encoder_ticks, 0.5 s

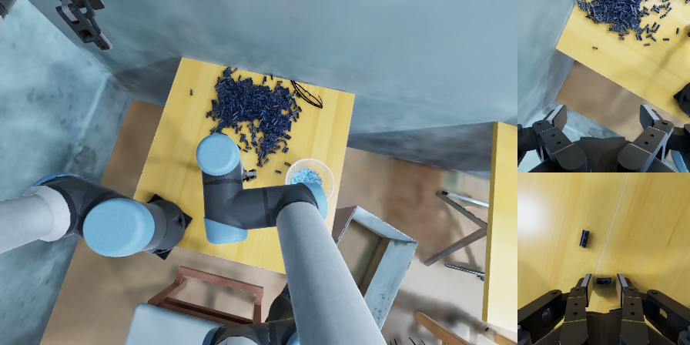R joints -142 -82 136 -144 -90 182, 227 118 23, 0 0 -100, -59 81 0, 29. L joints -170 -110 108 -87 -89 52, 311 430 340, 0 2 -100, -66 -75 -1, 85. Camera 167 -12 719, 17 12 -98, 54 -84 -1
433,1119,3591,407,1024,4117,29,118,791,3272,1056,1038,2635,85

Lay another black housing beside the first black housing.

437,1085,3581,455,1025,4022,0,118,791,3272,1056,1038,2635,85
